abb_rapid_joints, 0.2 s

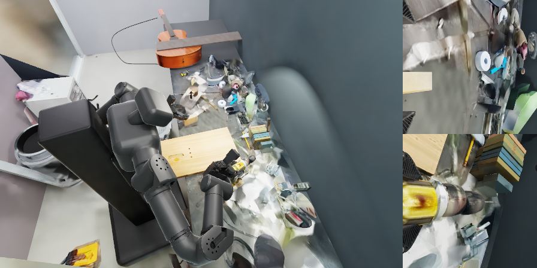R joints -49 -75 73 -139 -94 16 -53, 436 -178 180, 73 18 -66, 25 -97 1, 51. L joints 50 7 23 -141 21 30 -1, 309 379 100, 85 14 -50, 15 -99 -1, 99. Camera 68 -577 1203, 20 55 -81, 94 -34 0
T_ROB_R: MoveAbsJ [-49.0,-75.4,73.3,-138.9,-94.3,16.4,-52.7], vmax, fine, tool0;
T_ROB_R: g_MoveTo 50.7;
T_ROB_L: MoveAbsJ [49.6,6.7,23.1,-140.7,21.2,30.3,-1.4], vmax, fine, tool0;
T_ROB_L: g_MoveTo 99.5;

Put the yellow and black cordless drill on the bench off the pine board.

T_ROB_R: MoveAbsJ [-48.8,-75.7,73.5,-138.8,-94.1,16.6,-52.7], vmax, fine, tool0;
T_ROB_R: g_MoveTo 88.1;
T_ROB_L: g_MoveTo 99.7;
